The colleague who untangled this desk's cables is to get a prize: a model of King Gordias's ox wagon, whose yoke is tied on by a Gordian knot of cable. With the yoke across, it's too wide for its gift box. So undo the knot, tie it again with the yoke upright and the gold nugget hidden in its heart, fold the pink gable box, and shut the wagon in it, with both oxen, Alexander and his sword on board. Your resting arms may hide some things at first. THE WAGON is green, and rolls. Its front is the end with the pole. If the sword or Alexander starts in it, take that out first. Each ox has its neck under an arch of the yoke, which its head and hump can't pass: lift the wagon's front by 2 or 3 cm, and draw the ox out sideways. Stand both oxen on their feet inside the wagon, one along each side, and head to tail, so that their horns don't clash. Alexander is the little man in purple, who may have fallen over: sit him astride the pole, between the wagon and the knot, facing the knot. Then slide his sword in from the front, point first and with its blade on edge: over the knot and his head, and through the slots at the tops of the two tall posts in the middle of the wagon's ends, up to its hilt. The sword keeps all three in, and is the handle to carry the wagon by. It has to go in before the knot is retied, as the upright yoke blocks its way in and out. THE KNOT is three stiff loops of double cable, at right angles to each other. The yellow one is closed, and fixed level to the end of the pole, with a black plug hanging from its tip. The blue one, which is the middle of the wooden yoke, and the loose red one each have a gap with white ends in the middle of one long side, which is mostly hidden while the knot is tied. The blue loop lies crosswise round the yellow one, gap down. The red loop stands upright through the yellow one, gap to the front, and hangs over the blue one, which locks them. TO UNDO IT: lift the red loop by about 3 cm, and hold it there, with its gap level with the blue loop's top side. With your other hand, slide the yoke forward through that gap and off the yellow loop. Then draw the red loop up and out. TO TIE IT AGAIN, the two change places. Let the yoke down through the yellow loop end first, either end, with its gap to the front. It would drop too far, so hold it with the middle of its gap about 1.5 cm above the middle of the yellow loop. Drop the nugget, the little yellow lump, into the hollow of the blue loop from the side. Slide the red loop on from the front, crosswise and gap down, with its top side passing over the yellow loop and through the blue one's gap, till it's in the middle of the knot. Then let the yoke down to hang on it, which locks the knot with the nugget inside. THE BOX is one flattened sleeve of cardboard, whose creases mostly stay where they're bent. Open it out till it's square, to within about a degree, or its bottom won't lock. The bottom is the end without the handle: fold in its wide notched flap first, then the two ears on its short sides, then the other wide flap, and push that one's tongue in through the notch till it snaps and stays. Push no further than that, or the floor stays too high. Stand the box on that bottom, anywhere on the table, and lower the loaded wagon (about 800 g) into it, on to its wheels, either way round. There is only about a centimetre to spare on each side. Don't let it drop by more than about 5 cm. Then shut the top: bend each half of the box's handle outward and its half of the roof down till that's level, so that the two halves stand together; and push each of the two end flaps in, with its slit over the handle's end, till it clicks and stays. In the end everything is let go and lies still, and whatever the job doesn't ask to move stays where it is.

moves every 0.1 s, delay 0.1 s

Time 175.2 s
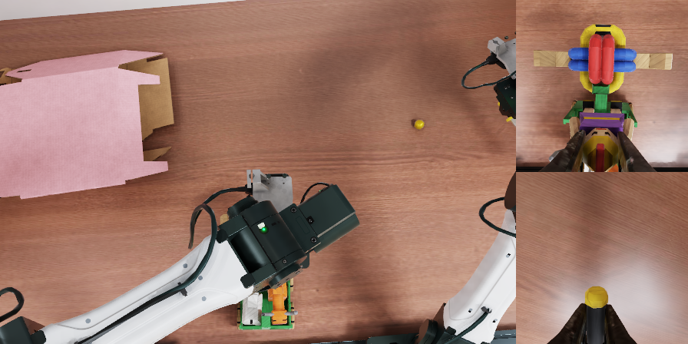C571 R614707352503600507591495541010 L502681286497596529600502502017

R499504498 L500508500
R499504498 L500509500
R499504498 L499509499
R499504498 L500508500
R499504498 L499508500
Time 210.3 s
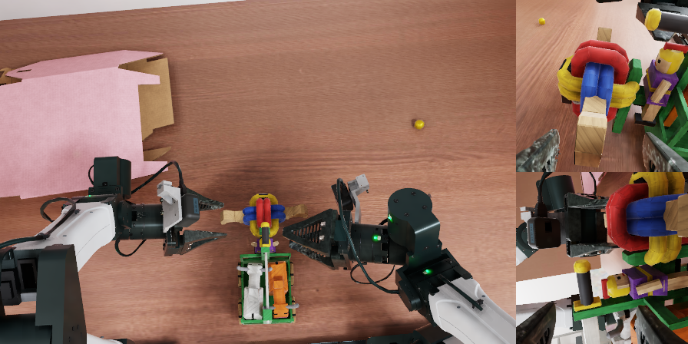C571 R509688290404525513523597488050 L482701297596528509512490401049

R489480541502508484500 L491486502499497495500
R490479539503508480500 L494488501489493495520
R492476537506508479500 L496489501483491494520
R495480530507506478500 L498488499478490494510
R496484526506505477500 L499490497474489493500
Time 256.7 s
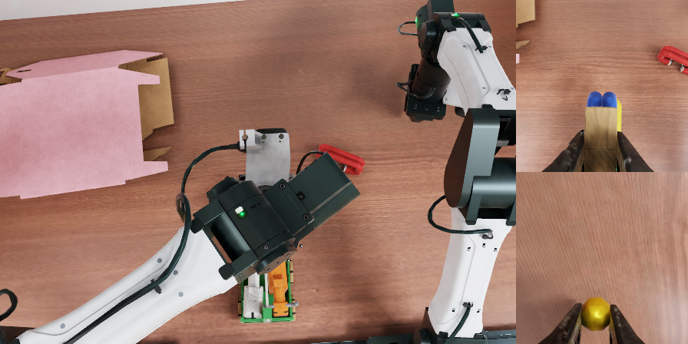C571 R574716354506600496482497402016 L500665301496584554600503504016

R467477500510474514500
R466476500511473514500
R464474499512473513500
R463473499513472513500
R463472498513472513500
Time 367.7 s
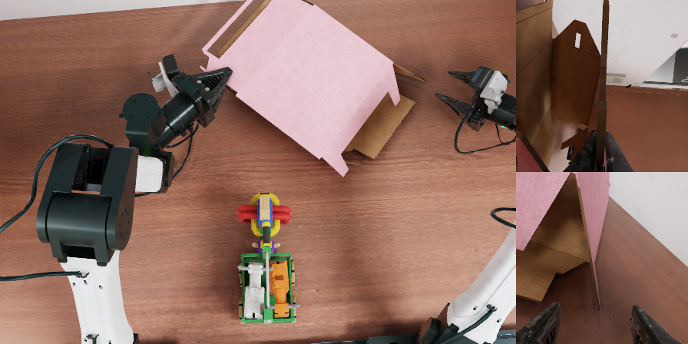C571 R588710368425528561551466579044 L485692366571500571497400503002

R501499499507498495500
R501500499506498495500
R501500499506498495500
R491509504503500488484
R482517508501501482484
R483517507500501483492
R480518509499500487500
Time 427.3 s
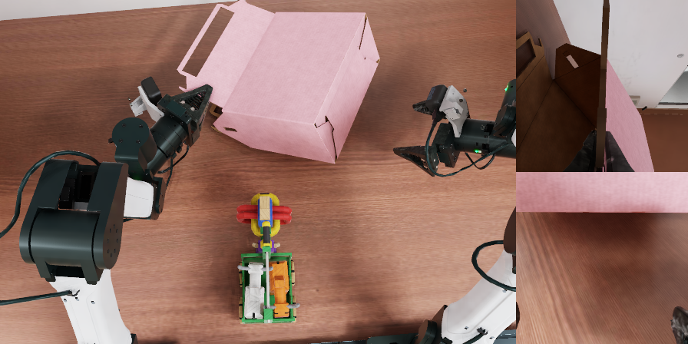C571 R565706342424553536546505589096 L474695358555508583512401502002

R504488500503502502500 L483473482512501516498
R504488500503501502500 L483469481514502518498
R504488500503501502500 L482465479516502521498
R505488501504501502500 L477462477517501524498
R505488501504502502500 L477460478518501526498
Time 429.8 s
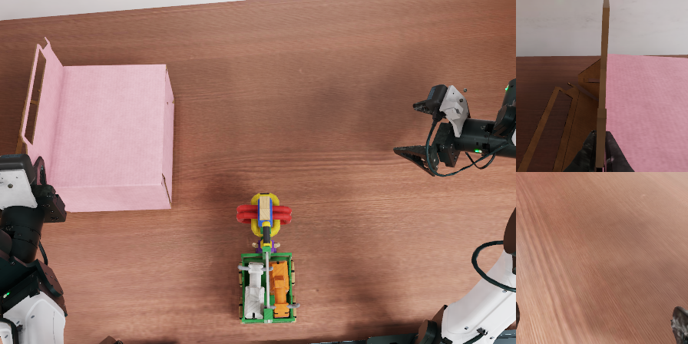C571 R565705342424553536545505589096 L410681318493527596600503506002

R504489499503502502500 L483472485507503517498
R504489500503502502500 L480471485506502518498
R504489500503502502500 L481471487506502517498
R504489500503501502500 L477469487505500518498
R504489499503501502500 L471468486504499519498
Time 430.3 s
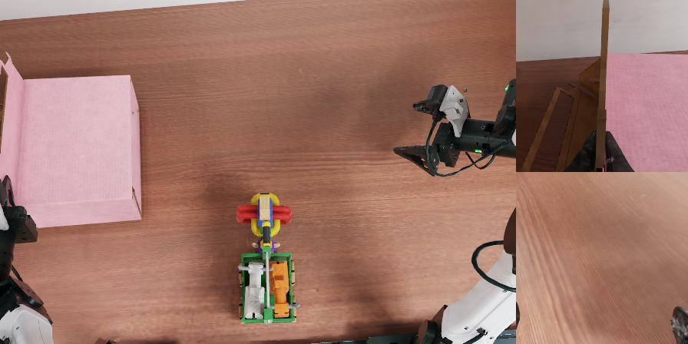C571 R565705342424553536545505589096 L398679309485525596598513512002

R504489500503502502500 L476469491504500518498
R504489501504502502500 L498466498502501523498
R504489500503502502500 L518462503501503528498
R504489499503502502500 L530460505500502533498
R504489500503502502500 L536464508500502533498
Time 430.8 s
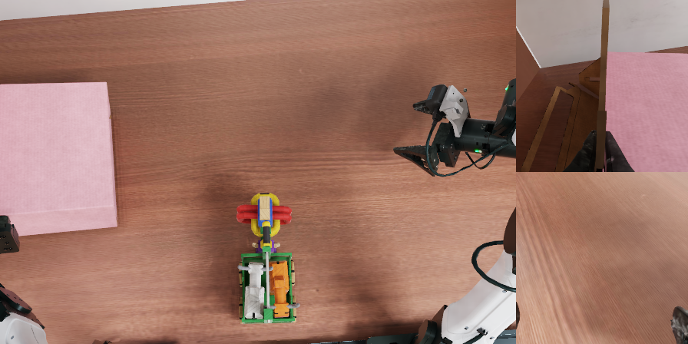C571 R565705342424553536545505589096 L397673306478523595594531514002

R504489499503502502500 L529472506501501526498
R504489499503502502500 L529478505501500523498
R504489499503502502500 L534482506500500523498
R504489499503501502500 L529484504501500520498
R504489499503502502500 L530488504500499520498
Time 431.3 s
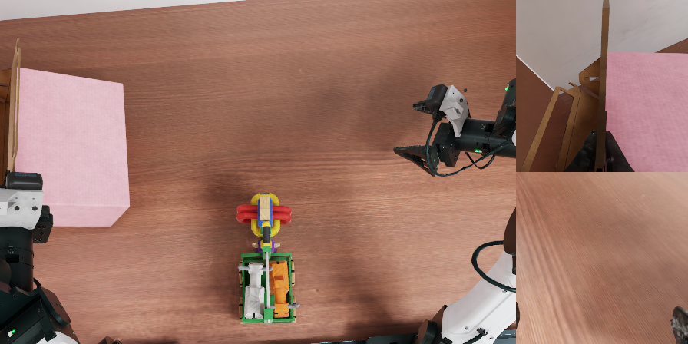C571 R566705343424553537546504589096 L409668309475520595583554511002

R503491500503501502500 L534488505500499521498
R502493499 L528490503500499518498
R502494499 L528494502500498518498
R502494499 L533497503500499519498
R502494499 L527498502500499516498
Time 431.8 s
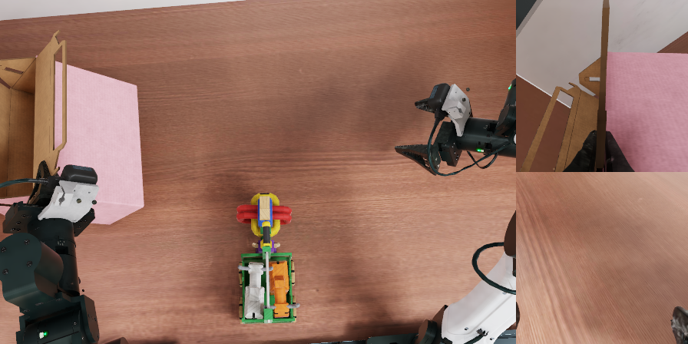C571 R566704343424553537546503589096 L422666311472516595569572508002

R502494499 L527502502499498516498
R502495499 L532505502499498518498
R501497499 L526505502499498515498
R500499498 L525508502498498516498
L530511503498498517498
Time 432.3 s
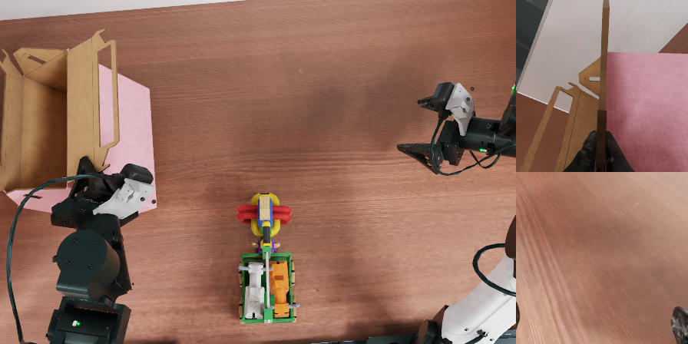C571 R567703343423551539547503588096 L435668313470511595552585506002

L526510501498499515498
R500501498 L525514500497499515498
R500501498 L526516500498499515498
R500501498 L525516501497499514498
R500501498 L521517500497499512498
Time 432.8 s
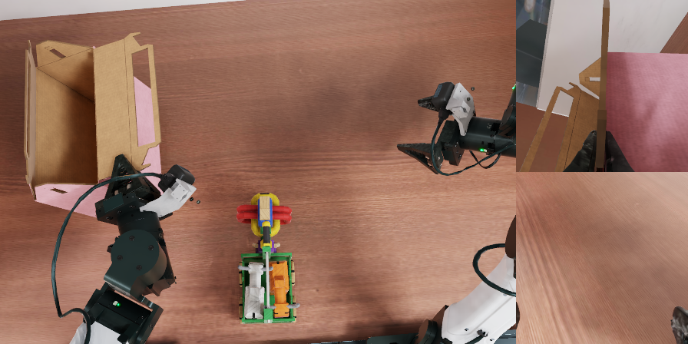C571 R567702343423551539547503588096 L448673316468506594529596504002

R500501498 L516515498498500509498
R499501498 L514515498498500508498
R499501498 L509512497498500505498
R499501498 L507511497498500503498
R499501498 L505509497499499503498
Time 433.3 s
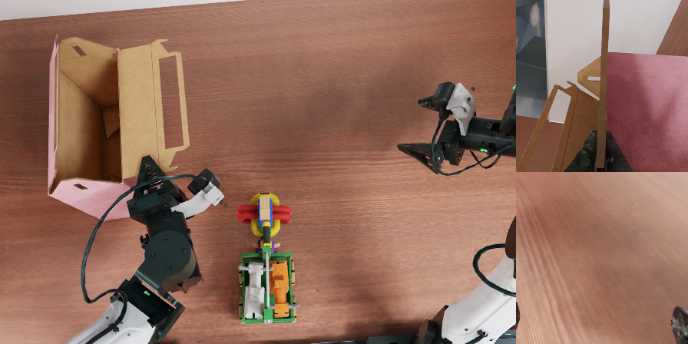C571 R567702343423551539547502588096 L453677317467505594518598500002

R499502498 L506503497
R499502498 L509501498501501502498
R499502498 L510502499501502503498
R499501498 L511503499501502504498
R499502498 L510502499500503503498
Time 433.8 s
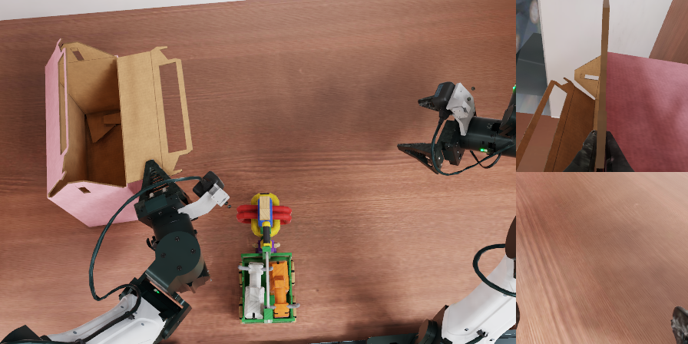C571 R567702343423551539547502588096 L454680317464504593514599501002

R499502498 L509500499500504501498
R499502498 L508499499500504500498
R499502498 L508498499501504500498
R499502498 L508498499501504500498
L508499499500504500498
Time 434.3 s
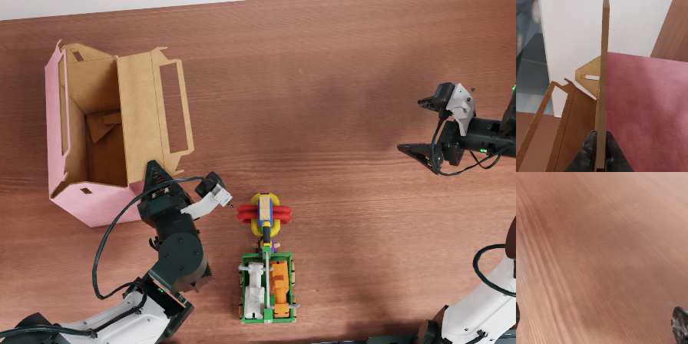C571 R567702343423551539547503588096 L454681317463504593512599501002

L508499499500504500498
L508498499501504499498
L508498499501504499498
L508498499501504499498
L508498499501504499498
L508499499501504499498
L507499499500504499498
L507499499500504499498
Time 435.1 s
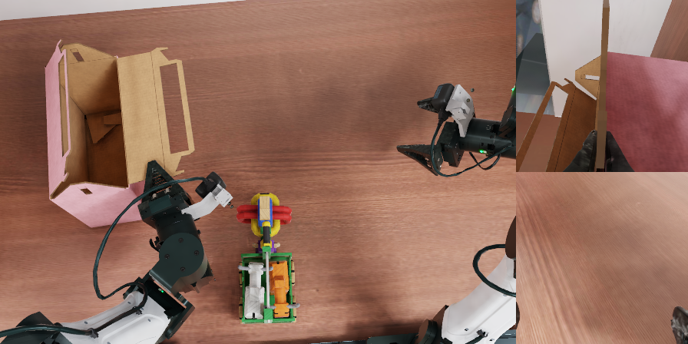C571 R566703342423551539547503588096 L454681316463504593511599501002

L507498499501504499498
L507498500501504499498
L507498500501504499498
R487496506500499499460 L507499500501504499498
R474492511499498497460 L507499500501504499498
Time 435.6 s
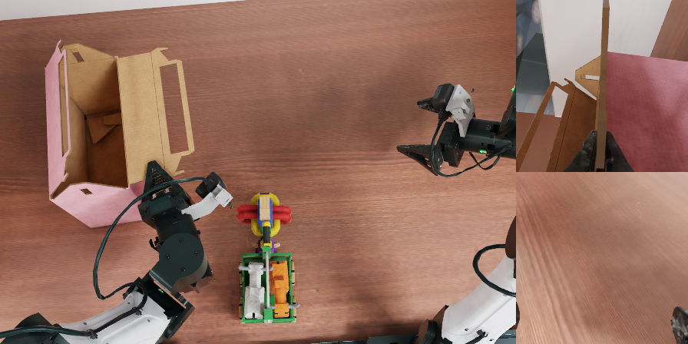C571 R567702343423551540547501588075 L454681316463504593511599500002

R462489514498497497460 L507499500501504499498
R469493509496498497460 L507499500500504499498
R472495509494500497460 L507499500501504499498
R471493512496501496475 L507498500501504499498
R463489515497500496493 L507499500500504499498
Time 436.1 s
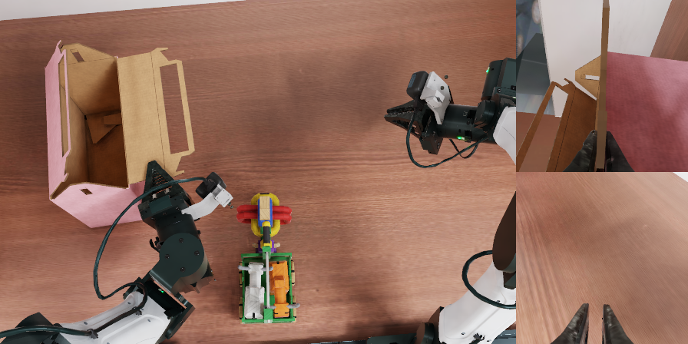C571 R553699347423552536541499591000 L455681316463504593511599500002

R472490511497501497500 L507499500501504499498
R473489511497502497500 L507498500501504499498
R471485514499502497500 L507499500500504499498
R462481514500501497500 L507499500501504499498
R473483513500502498500 L507498500501504499498
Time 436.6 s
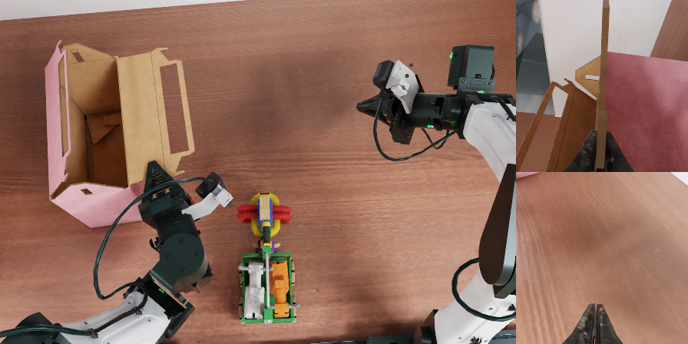C571 R539695349422554532538499593000 L455681316463504593511599500002

R474481513501503498500 L507499500500504499498
R471479513502503499500 L507499500501504499498
R461475512502502499500 L507498500501504499498
R471479511 L507499500500504499498
R473477511501504500500 L507499500501504499498
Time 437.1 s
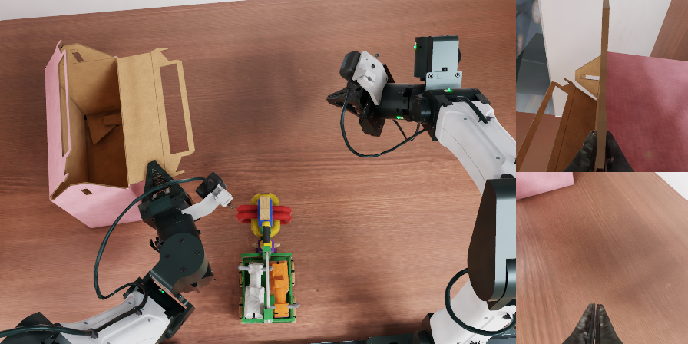C571 R526689350421553531536498593000 L455681316463504593511599500002

R471475510502504501500 L507498500501504499498
R462471508503503501500 L507499500501504499498
R471476508502503501500 L507499500501504499498
R465471506502503502500 L507499500501504499498
R456465504503504504500 L507499500501504499498
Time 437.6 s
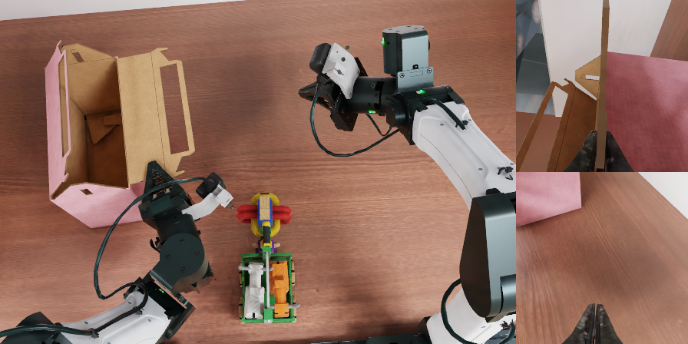C571 R516684350420551532535497593000 L455681316462504593511599500002

R444456498504503506500 L507499500501504499498
R442451493503503508500 L507499500501504499498
R446450491501504510500 L507499500501504499498
R448451489500504511500 L507499500500504499498
R452460491498503509500 L506499500500504499498
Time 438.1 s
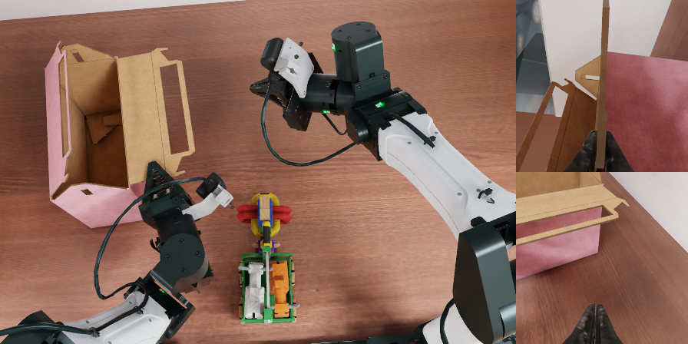C571 R494670344414541531532496595000 L455681316462504593511599500002

R456468493498503507500 L507497500501504498498
R458473496499502506500 L507497500501504498498
R471481501499503504500 L507497500501504498498
R468490504499502502500 L507498500501504498498
R462499505499500501500 L507498501501504498498
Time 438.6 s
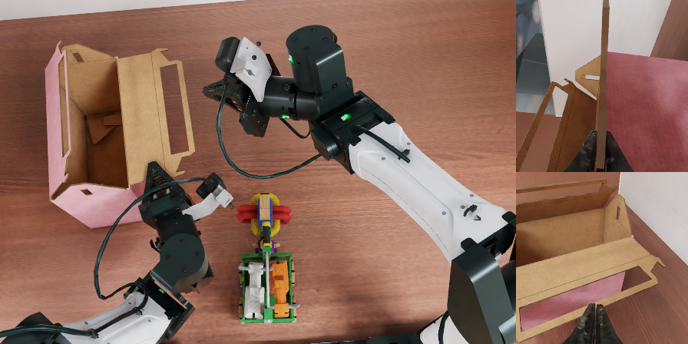C571 R478660338410534527528499596000 L455681316462504593511599500002

R453504503499498500500 L507498501501504498498
R464507505 L507498501501504498498
R464506505499500499500 L507498501501504498498
R460505505500499500500 L507498501501504498498
R452507503499497500500 L506498500501504499498
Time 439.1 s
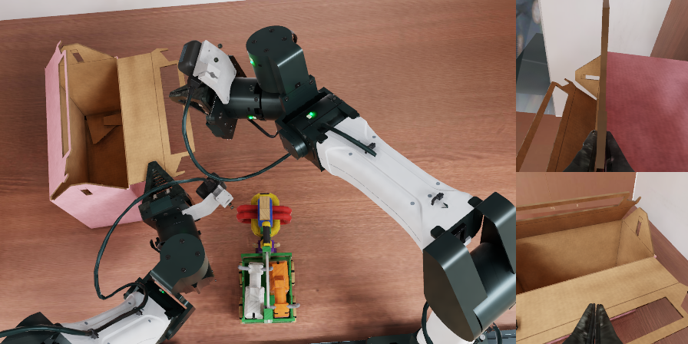C571 R465660336408533521522499598000 L455681316463504593511599500002

R463509503 L505498500501503499498
R463512503499500499500 L504498500501503499498
R460512503499500499500 L504498500501503499498
R464511503 L504498501
R466514503499501498500 L503499501
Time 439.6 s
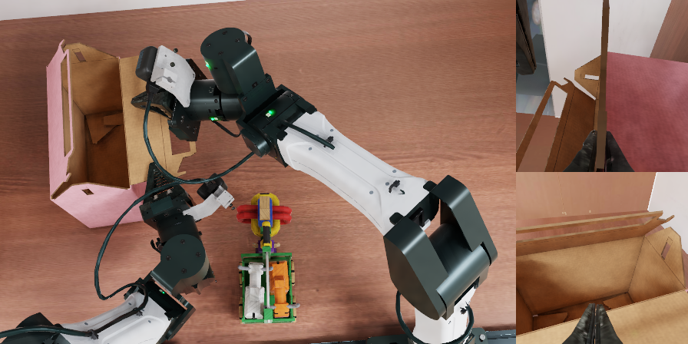C571 R451662334406533514514499599000 L455681316463504593511599500002

R469513505499501499500 L503499501
R468513505 L504499501
R475514503498502498500 L504499501
R478513504499502498500 L504499501
R479510505499503499500 L504499501
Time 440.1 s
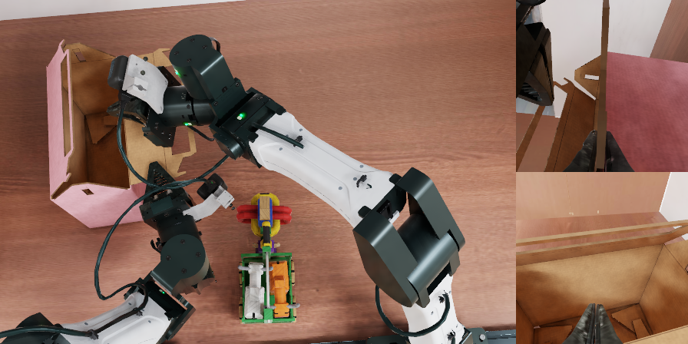C571 R442666333406533510511500599000 L455681316463504593511599500002

R479510505499503499500 L503499501
R480512503499503498500 L503499501
R482511504499503498500 L503499501
R483511505499503499500 L503499501
R483511505499503499500 L503499501
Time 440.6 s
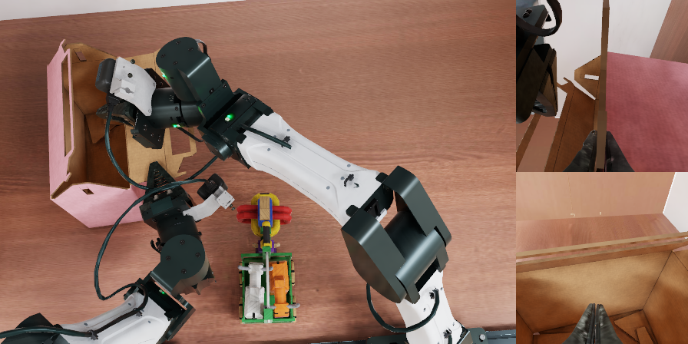C571 R438666332406533509510499600000 L455681316464504593511599500002

R482512504498502498500 L503499501
R483511504499502499500 L502499501
R486509504499503499500
R488509504499503499500
R489508505499503499500
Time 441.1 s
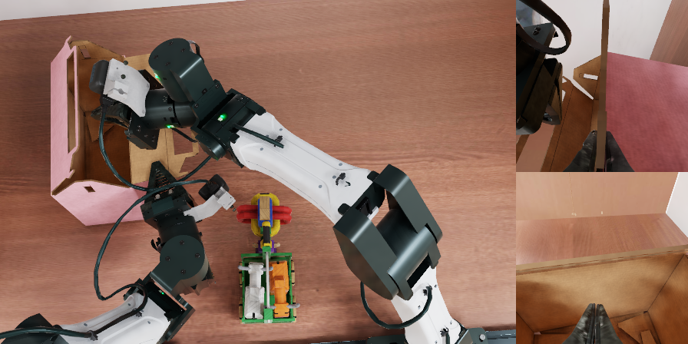C571 R436668332406533509509500600000 L456681316466504594511599500002

R489508505499503499500
R489508505499503499500
R490509505499503499500
R490510504499503499500
R490510505499503499500
R490510505499504499500
R490510505499504499500
R490510505499503498500
R490510504499503498500
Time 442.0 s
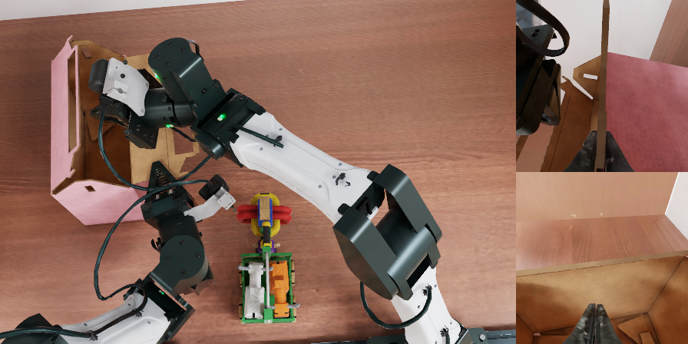C571 R435667332406533509509499600000 L456681316466504594511599500002

R490510504499503498500
R478514500499504499500
R467518496498505500500
R460520495498505501500
R460520496497506500500
R465514501497506500500
R468508505498507500500
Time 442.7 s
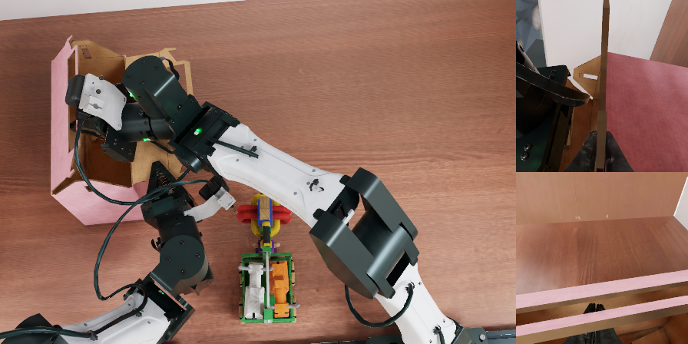C571 R424671328406532509509501600000 L456681316466504594511599500002

R471506505499506499500
R473508503499505499500
R476510502499504499500
R481512502499504499500
R483512502498504498500
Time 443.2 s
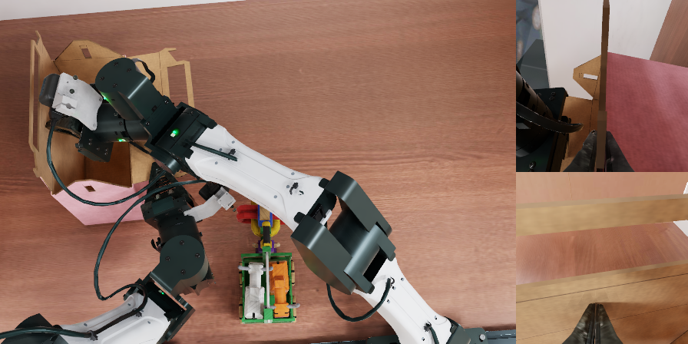C571 R418670329405531510510500599000 L456681316466504594511599500002

R483512501498504498500
R482512501499504499500
R482512500499504499500
R481513500499504498500
R484512500498504498500
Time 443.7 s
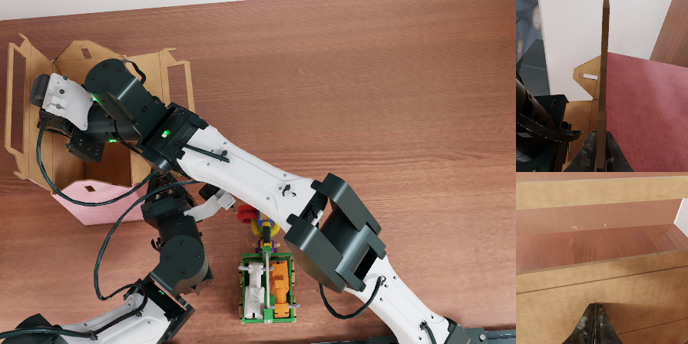C571 R414670329406531510511500599000 L456681316466504594511599500002

R487512501499504499500
R489512501499504499500
R490512501499503499500
R490512501499503499500
R490512501499503499500
R490512501499503499500
